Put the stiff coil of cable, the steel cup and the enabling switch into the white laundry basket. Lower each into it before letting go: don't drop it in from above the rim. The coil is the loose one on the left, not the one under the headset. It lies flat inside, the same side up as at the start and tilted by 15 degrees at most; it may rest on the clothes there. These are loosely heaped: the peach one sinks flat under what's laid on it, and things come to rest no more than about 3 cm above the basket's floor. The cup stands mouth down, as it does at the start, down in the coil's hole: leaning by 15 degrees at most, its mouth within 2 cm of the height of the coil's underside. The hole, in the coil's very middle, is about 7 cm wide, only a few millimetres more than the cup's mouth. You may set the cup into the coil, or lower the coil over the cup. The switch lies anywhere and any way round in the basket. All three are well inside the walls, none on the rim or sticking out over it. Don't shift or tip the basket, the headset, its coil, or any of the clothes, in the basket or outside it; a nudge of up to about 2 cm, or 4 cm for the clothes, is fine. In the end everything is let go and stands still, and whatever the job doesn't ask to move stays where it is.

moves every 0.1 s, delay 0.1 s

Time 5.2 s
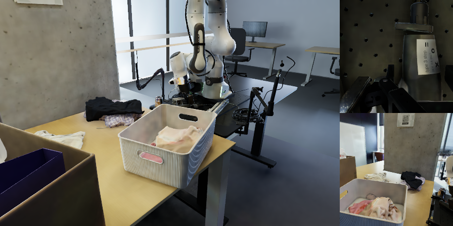C524 R532638589530595507523500403056e550468604

R502502496500499500460
R502501496500499501460
R502501496500499501460
R502501496500499501460
R502501496
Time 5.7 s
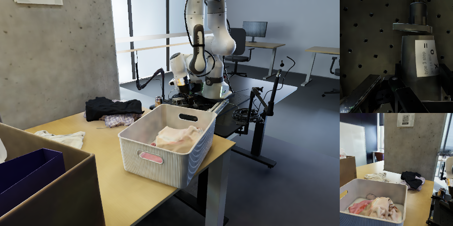C524 R532638589530595507524499403049e549468603

R502501496
R502501496
R498497489
R494492481
R491476473
R490461469
R491438468
R491418469
R492405471
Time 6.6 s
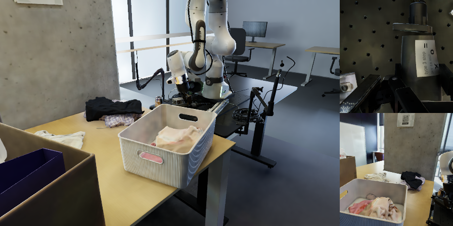C524 R527628578531595508526500403049e557466609

R493398473
R492401471
R491406468
R486423457503497503490
R482439448504494504490
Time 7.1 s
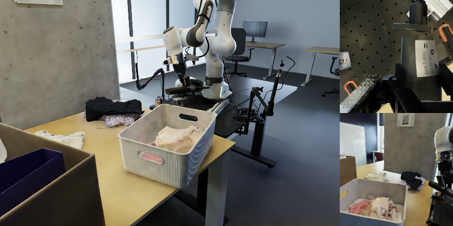C524 R522596563530595504526496403049e573462623

R476462437506489504490
R472479429507486504490
R468493423508483505490
R465500420508482505490
R463502418508480505490
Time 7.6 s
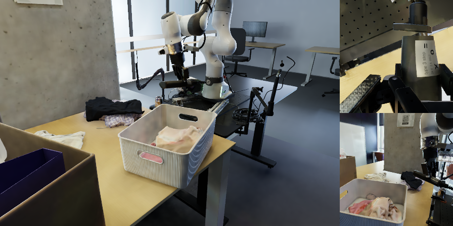C524 R513586537521597508544498410049e567464613

R461501417508479506490
R461498416508477507490
R460496416507476507490
R460494416506476507490
R459494416506476507490
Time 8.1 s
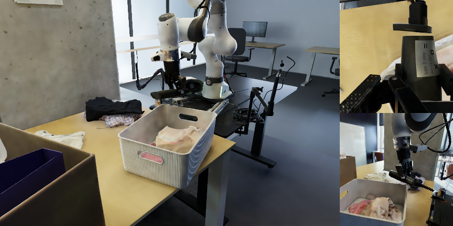C524 R502588505509598516567506426049e551473590

R458493417506478507490
R458493417506479507490
R461495424506482507490
R464496431505485507490
R471505447504488506490
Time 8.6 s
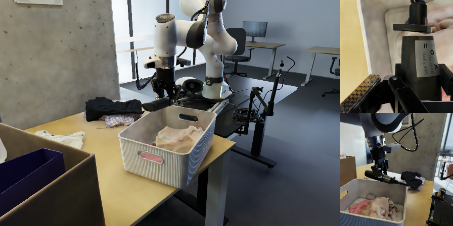C524 R491589476498598520584513447049e542489570

R475512460504490505490
R481513477504493505490
R485511488504495505490
R488501496503497505490
R490492499503498504490
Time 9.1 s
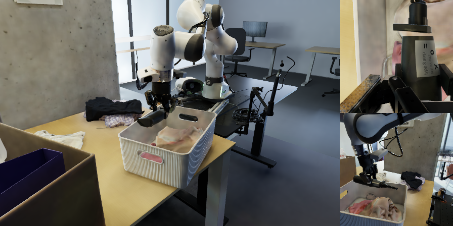C524 R487598466495598521588514455049e538503560

R491485500502499504490
R491483500502499505490
R492484502502500504490
R493485503503500504490
R493486503503500504490
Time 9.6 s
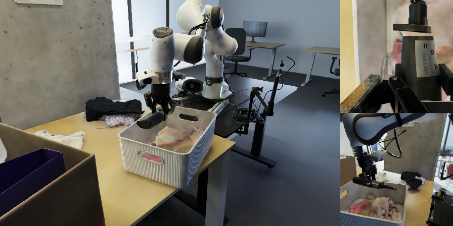C524 R486598465495598521588514455049e538504559

R493486503503500504490
R493486503503500504490
R493487503503500504490
R493487503503500504490
R494487504503500504490
R494487504503500504490
R494486504503500504490
R494486504503500504490
R494486504503500504490
R494486504503500504490
R494486504503500504490
R494488503502500504490
R496491502501500503490
R498495502
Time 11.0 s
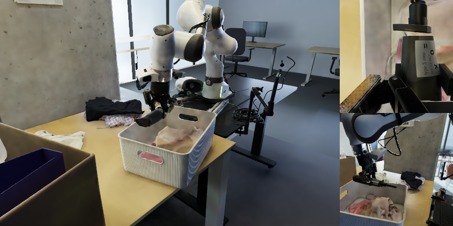C524 R485595466492597522588517456049e538504559

R499497503
R499497503
R499497503
R500497502
R500497502
R500497502
R500506502
R499515503
R498535503
